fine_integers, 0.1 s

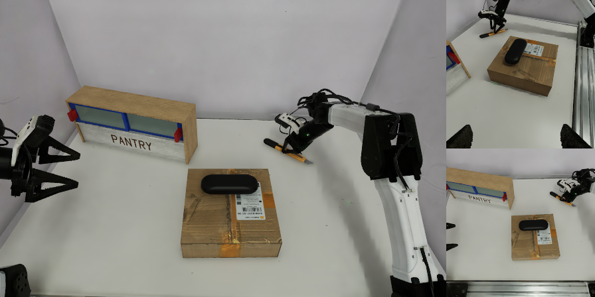R 558 -250 27, 33 39 -86, -77 64 0, 53. L 190 283 273, 30 -85 -42, -94 -34 2, 82. Camera -183 -18 678, 74 0 -67, 2 -100 2
55840,-24983,2731,-11239,23836,3045,5325,18974,28325,27344,18285,-12665,11499,8217

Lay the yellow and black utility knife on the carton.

55333,-24893,1332,-11257,23977,3164,5427,18959,28322,27358,18283,-12672,11509,8308
